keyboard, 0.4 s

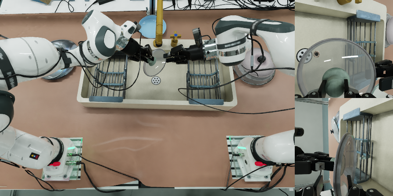R 84 749 460, -93 37 3, 37 93 -1, 43. L -2 770 466, 65 76 -3, 76 -65 -3, 32. Camera 1035, -2 95 32, 100 2 0

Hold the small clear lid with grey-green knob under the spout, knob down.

R> f1 w1 x42 L> x32
